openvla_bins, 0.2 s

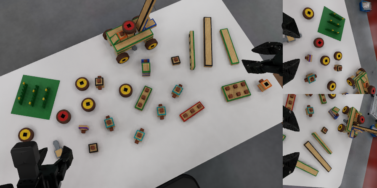R 328 -114 836, -44 -17 88, 70 -68 22, 48. L -247 161 790, -6 -34 94, 100 -9 3, 48. Camera 1004, 0 -31 -95

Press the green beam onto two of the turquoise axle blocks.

103 119 141 130 130 105 127 128 128 128 128 128 128 127
